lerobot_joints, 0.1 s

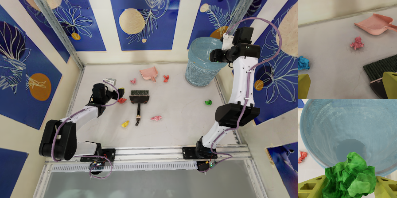R joints -14 104 124 -66 -8 -8, 455 -397 342, 71 -5 -71, -4 -100 2, 47. L joints -10 79 36 18 9 4, 401 209 146, 85 -30 -44, -33 -95 1, 83. Camera -108 -5 846, 51 0 -86, -2 -100 -1
{"right_j1.pos": -14.5, "right_j2.pos": 103.8, "right_j3.pos": 124.4, "right_j4.pos": -65.6, "right_j5.pos": -7.8, "right_j6.pos": -8.4, "right_grip.pos": 49, "left_j1.pos": -9.7, "left_j2.pos": 79.3, "left_j3.pos": 35.9, "left_j4.pos": 18.5, "left_j5.pos": 8.6, "left_j6.pos": 3.7, "left_grip.pos": 86}

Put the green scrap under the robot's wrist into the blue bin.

{"right_j1.pos": -13.6, "right_j2.pos": 111.2, "right_j3.pos": 130.3, "right_j4.pos": -57.3, "right_j5.pos": -4.2, "right_j6.pos": -4.4, "right_grip.pos": 4, "left_j1.pos": -9.7, "left_j2.pos": 79.3, "left_j3.pos": 35.9, "left_j4.pos": 18.5, "left_j5.pos": 8.6, "left_j6.pos": 3.7, "left_grip.pos": 85}
